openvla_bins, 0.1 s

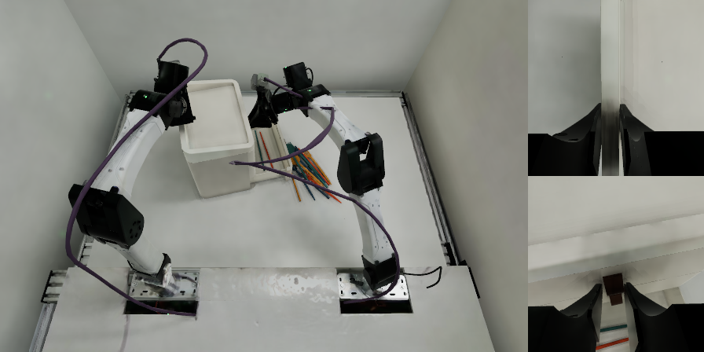R -43 -175 974, -94 22 26, -5 -85 52, 21. L -240 -170 890, -18 -25 95, 97 -21 13, 15. Camera 950, 0 -50 -87

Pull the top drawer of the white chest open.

131 127 129 128 128 128 0 128 128 128 128 128 128 0
